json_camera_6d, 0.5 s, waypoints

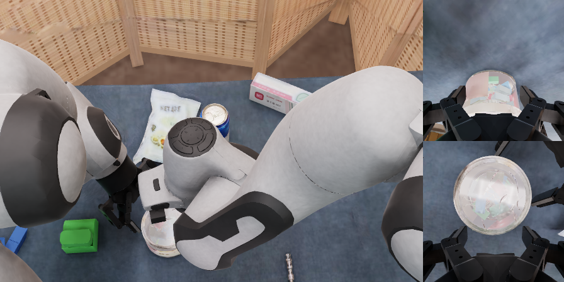R -42 151 988, -5 48 88, -23 -86 46, 77. L -127 147 1018, 44 69 58, 61 -70 37, 77. Camera 1017, 0 -47 -88
{"right": {"position": [-0.042, 0.151, 0.988], "rotation": [-0.973, 0.177, -0.147, -0.225, -0.859, 0.460], "gripper": 0.077}, "left": {"position": [-0.127, 0.147, 1.018], "rotation": [-0.659, -0.191, 0.728, 0.612, -0.698, 0.372], "gripper": 0.077}}

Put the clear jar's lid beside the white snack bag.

{"right": {"position": [-0.029, 0.168, 0.970], "rotation": [-0.986, -0.164, 0.025, 0.157, -0.874, 0.460], "gripper": 0.046}, "left": {"position": [-0.149, 0.131, 0.998], "rotation": [-0.783, -0.224, 0.581, 0.513, -0.759, 0.400], "gripper": 0.046}}
